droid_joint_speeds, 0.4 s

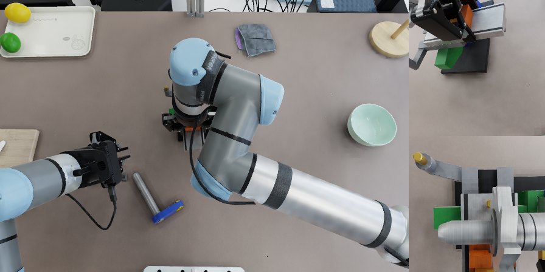R joints 31 -38 81 -93 110 61, 470 5 112, 1 0 -100, 10 -99 0, 57. L joints -21 -101 -110 -130 -81 6, 400 181 125, 45 -36 -82, -89 -20 -40, 18. Camera 211 -16 774, 34 -2 -94, 0 -100 1

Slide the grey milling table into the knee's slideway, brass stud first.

[0.01, 0.01, -0.02, 0.01, 0.01, -0.01, 0.81, 0.00, 0.00, 0.00, 0.00, 0.00, 0.00, 0.79]
